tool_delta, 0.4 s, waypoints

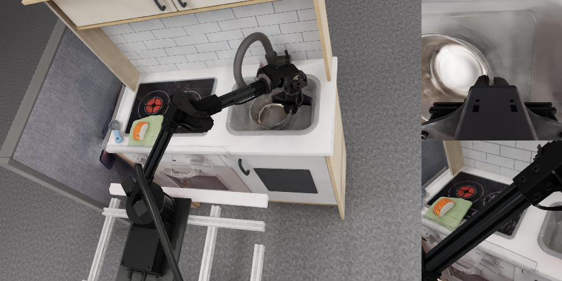R -100 867 545, -17 98 3, 96 17 -20, 5. Camera 914, -31 83 47, 93 36 0

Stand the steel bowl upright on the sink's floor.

R500500501500500500511
